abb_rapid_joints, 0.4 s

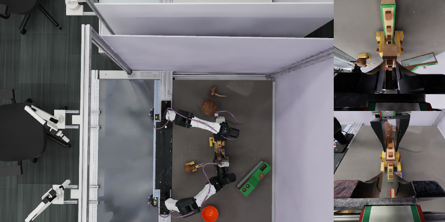R joints 29 115 75 5 -61 -31, 357 47 114, -9 96 -28, 100 8 -3, 31. L joints -15 107 93 -70 13 -109, 359 141 130, 2 -24 -97, 100 7 1, 31. Camera 56 289 2009, -3 2 -100, 100 1 -3
T_ROB_R: MoveAbsJ [29.1,115.2,75.0,4.7,-60.9,-31.1], vmax, fine, tool0;
T_ROB_R: g_MoveTo 31.2;
T_ROB_L: MoveAbsJ [-15.1,107.4,92.8,-69.9,12.7,-109.1], vmax, fine, tool0;
T_ROB_L: g_MoveTo 31.2;

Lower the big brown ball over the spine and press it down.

T_ROB_R: MoveAbsJ [30.8,116.5,77.0,8.6,-59.2,-28.8], vmax, fine, tool0;
T_ROB_R: g_MoveTo 30.7;
T_ROB_L: g_MoveTo 0.0;
